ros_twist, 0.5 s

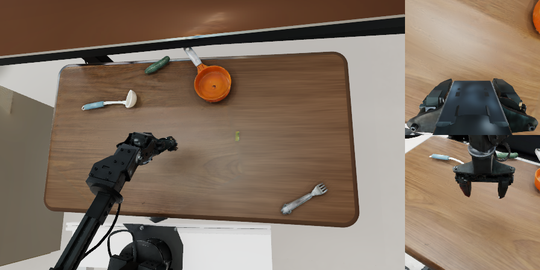R 241 -38 83, 19 0 -98, 37 -93 7, 56. Camera 147 -254 711, 19 19 -96, 2 -98 -19

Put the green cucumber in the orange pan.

twist: {linear: {x: 0.089, y: 0.027, z: 0.000}, angular: {x: 0.09, y: -0.14, z: -0.37}}
gripper: {position: 0.052}
